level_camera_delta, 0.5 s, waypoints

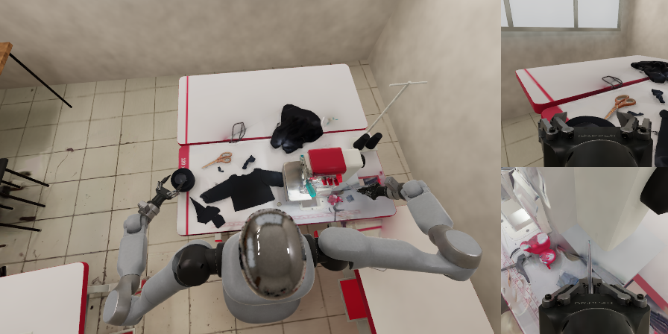R 561 1227 372, -42 86 29, 56 -1 83, 7. L -414 1165 424, 44 25 86, 89 0 -45, 81. Camera 1285, -2 92 39, 100 2 0

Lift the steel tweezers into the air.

R391469363509487517493 L513499499498506503501
